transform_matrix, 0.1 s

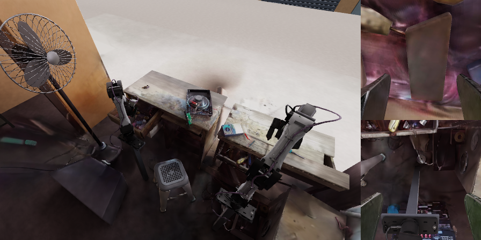R 275 -445 311, 48 1 -88, 0 -100 -2, 87. L 222 649 -76, 45 14 -88, 19 -98 -6, 71. Camera -389 -285 982, 57 37 -74, 54 -84 0
right matrix: 0.876 0.002 0.482 0.275 -0.005 -1.000 0.014 -0.445 0.482 -0.015 -0.876 0.311; gripper: 0.087
left matrix: 0.872 0.193 0.450 0.222 0.144 -0.980 0.140 0.649 0.468 -0.057 -0.882 -0.076; gripper: 0.071

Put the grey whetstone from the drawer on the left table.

right matrix: 0.876 0.003 0.482 0.275 -0.005 -1.000 0.015 -0.445 0.482 -0.015 -0.876 0.311
left matrix: 0.884 0.183 0.431 0.222 0.151 -0.983 0.107 0.648 0.443 -0.029 -0.896 -0.094; gripper: 0.072
